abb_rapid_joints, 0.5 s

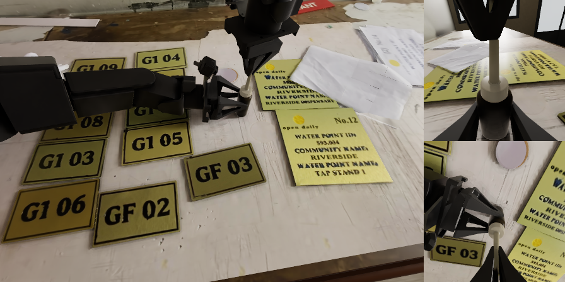R joints -100 22 101 -108 -112 -57 68, 528 -56 137, 5 3 -100, 43 -90 0, 5. L joints 64 -30 -94 83 53 -28 18, 529 -51 49, 1 -99 -10, -100 0 -8, 36. Torso joints 20. Base. Camera 219 25 386, 50 -1 -86, -1 -100 1
T_ROB_R: MoveAbsJ [-99.8,22.4,101.1,-107.9,-111.9,-57.4,68.3], vmax, fine, tool0;
T_ROB_R: g_MoveTo 5.1;
T_ROB_L: MoveAbsJ [64.0,-29.6,-94.0,83.3,52.7,-28.3,18.1], vmax, fine, tool0;
T_ROB_L: g_MoveTo 35.6;
Set_torso [20.0];
Set_base [0.0,0.0,0.0];

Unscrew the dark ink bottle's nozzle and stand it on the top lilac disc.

T_ROB_R: MoveAbsJ [-103.1,25.3,107.6,-104.9,-100.1,-16.2,73.2], vmax, fine, tool0;
T_ROB_R: g_MoveTo 0.0;
T_ROB_L: g_MoveTo 20.2;
